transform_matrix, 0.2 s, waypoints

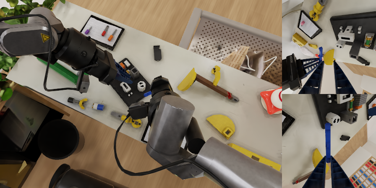R 458 -157 117, 57 13 -81, 56 66 49, 9. L 439 -36 132, 6 -69 -72, 68 55 -48, 22. Camera 228 -157 758, 27 10 -96, 35 -94 0
right matrix: -0.603 0.560 0.568 0.458 0.736 0.665 0.126 -0.157 -0.307 0.495 -0.813 0.117; gripper: 0.009
left matrix: -0.728 0.683 0.059 0.439 0.464 0.553 -0.692 -0.036 -0.506 -0.476 -0.719 0.132; gripper: 0.022

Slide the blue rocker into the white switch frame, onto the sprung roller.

right matrix: -0.737 -0.056 0.674 0.463 0.301 0.866 0.400 -0.109 -0.605 0.497 -0.621 0.157; gripper: 0.000
left matrix: -0.742 0.669 -0.029 0.431 0.441 0.456 -0.773 -0.056 -0.504 -0.587 -0.634 0.147; gripper: 0.021
